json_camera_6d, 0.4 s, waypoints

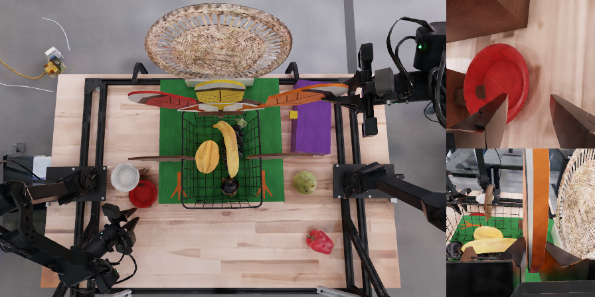R 219 -111 539, -93 4 36, -2 -100 5, 6. L -294 220 844, 43 -40 81, 9 91 41, 32. Camera 920, 1 -13 -99
{"right": {"position": [0.219, -0.111, 0.539], "rotation": [-0.364, -0.043, -0.931, -0.020, -0.998, 0.054], "gripper": 0.006}, "left": {"position": [-0.294, 0.220, 0.844], "rotation": [0.900, 0.102, -0.424, 0.089, 0.909, 0.408], "gripper": 0.032}}

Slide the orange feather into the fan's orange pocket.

{"right": {"position": [0.221, -0.130, 0.550], "rotation": [-0.349, -0.059, -0.935, -0.021, -0.997, 0.071], "gripper": 0.000}, "left": {"position": [-0.294, 0.220, 0.844], "rotation": [0.900, 0.103, -0.425, 0.089, 0.908, 0.408], "gripper": 0.032}}
